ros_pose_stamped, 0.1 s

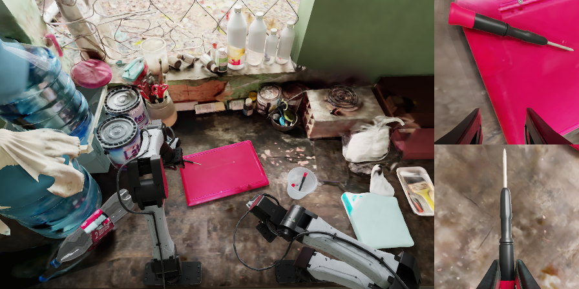R 141 -104 127, 34 8 -94, 64 -75 16, 13. L 404 233 69, -4 -31 -95, 3 -95 31, 36. Camera -115 49 984, 57 2 -82, -1 -100 -3
right_pose: {position: {x: 0.1408, y: -0.1038, z: 0.1274}, orientation: {x: 0.919, y: 0.353, z: 0.174, w: 0.021}}
right_gripper: {position: 0.0131}
left_pose: {position: {x: 0.4040, y: 0.2335, z: 0.0690}, orientation: {x: 0.988, y: 0.014, z: -0.022, w: 0.155}}
left_gripper: {position: 0.0363}

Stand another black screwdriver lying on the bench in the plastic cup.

right_pose: {position: {x: 0.1556, y: -0.1122, z: 0.1648}, orientation: {x: 0.906, y: 0.396, z: 0.146, w: 0.039}}
right_gripper: {position: 0.0000}
left_pose: {position: {x: 0.4113, y: 0.2442, z: 0.0732}, orientation: {x: 0.983, y: 0.102, z: -0.026, w: 0.152}}
left_gripper: {position: 0.0362}
